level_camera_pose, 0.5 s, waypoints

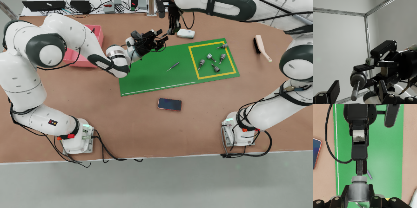R 86 628 606, -5 100 -2, -20 1 98, 33. L 46 653 600, 82 -54 18, -53 -84 -11, 64. Camera 1018, 1 95 31, 100 -1 0
R521657402495600498480501598033 L511663400582446518447416489064

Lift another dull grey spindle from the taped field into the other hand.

R517660401495600499480500598000
